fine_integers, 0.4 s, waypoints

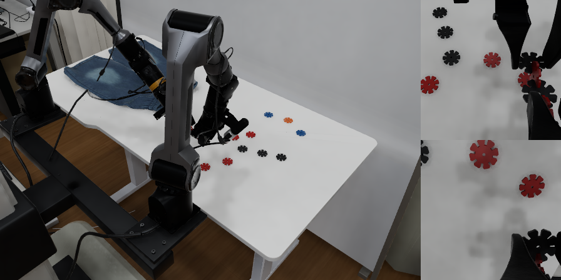R 245 -165 99, -4 23 -97, -100 -8 2, 31. L 239 -97 122, 6 -75 -66, -100 -8 0, 19. Camera -344 -717 794, 56 51 -66, 67 -74 0
24529,-16491,9908,-21859,20279,2825,3063,23926,-9702,12187,17997,-16530,8081,1902

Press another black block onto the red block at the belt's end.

24329,-16752,9859,-21911,20363,2756,0,23846,-10207,12454,18008,-16510,8020,1990
